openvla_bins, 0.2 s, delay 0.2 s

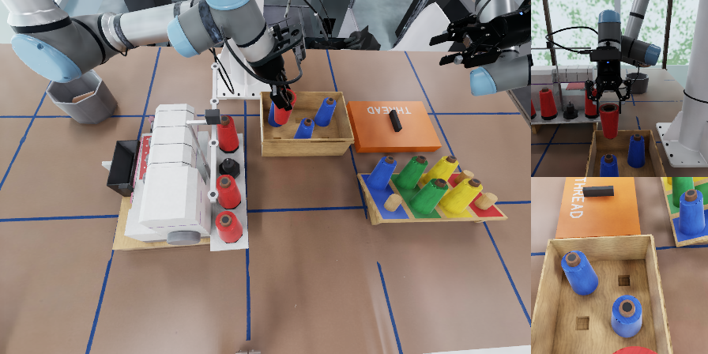R 64 -225 634, 45 35 82, 1 92 -40, 64. L 433 -317 553, -94 17 29, -3 -91 42, 70. Camera 705, 5 -42 -91

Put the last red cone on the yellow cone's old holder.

138 124 126 149 146 159 70 128 128 128 128 128 128 205
